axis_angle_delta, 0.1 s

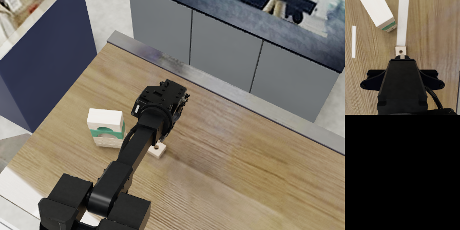R 348 83 81, 4 18 -98, 99 -12 2, 8. Camera 7 -125 841, 44 24 -87, 47 -88 0

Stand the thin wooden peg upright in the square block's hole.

position: -0.2 0.6 -0.8; rotation: -0.04 0.15 0.99 1.4; gripper: 0.1
